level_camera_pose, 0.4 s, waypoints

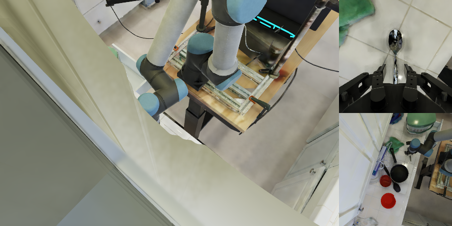R -76 997 363, 0 100 0, 27 1 96, 40. Camera 1027, 0 91 42, 100 0 0
R481749341500600500527501596040

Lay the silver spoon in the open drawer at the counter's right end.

R481751341500600500527500596000
